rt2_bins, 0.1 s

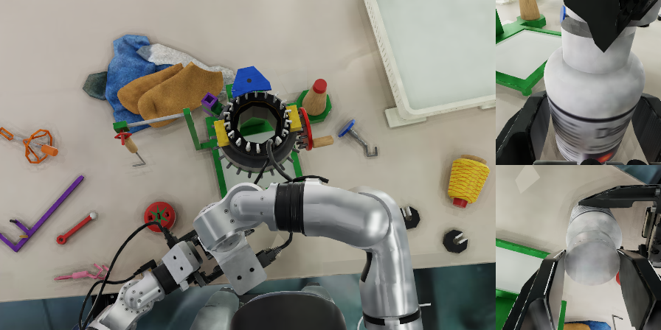R 187 71 119, 0 -1 -100, -50 87 -1, 38. L 193 77 45, 52 -83 -20, -85 -53 0, 56. Camera 90 39 927, 26 -1 -96, -4 -100 0

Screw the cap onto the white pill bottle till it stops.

0 129 129 128 128 128 128 255 128 128 128 128 128 128 206
